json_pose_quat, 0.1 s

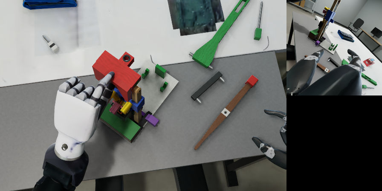R 320 -249 177, 52 84 -16, 77 -38 51, 57, tips 21 83 176, 23 157 190, 2 93 123, -16 98 125, -34 101 121. L 419 56 328, 72 -69 -3, 3 -1 100, 18, tips 11 93 168, 14 134 179, 20 94 118, 37 92 111, 53 94 119. Camera 182 26 1018, 27 -3 -96, -11 -99 0
{"right": {"position": [0.320, -0.249, 0.177], "rotation": [0.151, -0.543, -0.534, -0.630], "gripper": 0.057, "thumb": [0.021, 0.083, 0.176], "index": [0.023, 0.157, 0.190], "middle": [0.002, 0.093, 0.123], "ring": [-0.016, 0.098, 0.125], "little": [-0.034, 0.101, 0.121]}, "left": {"position": [0.419, 0.056, 0.328], "rotation": [0.643, 0.657, 0.285, 0.271], "gripper": 0.018, "thumb": [0.011, 0.093, 0.168], "index": [0.014, 0.134, 0.179], "middle": [0.020, 0.094, 0.118], "ring": [0.037, 0.092, 0.111], "little": [0.053, 0.094, 0.119]}}

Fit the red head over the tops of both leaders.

{"right": {"position": [0.320, -0.249, 0.176], "rotation": [0.151, -0.544, -0.533, -0.630], "gripper": 0.058, "thumb": [0.020, 0.083, 0.175]}, "left": {"position": [0.414, 0.052, 0.327], "rotation": [0.648, 0.656, 0.278, 0.270], "gripper": 0.000, "thumb": [0.011, 0.093, 0.169]}}
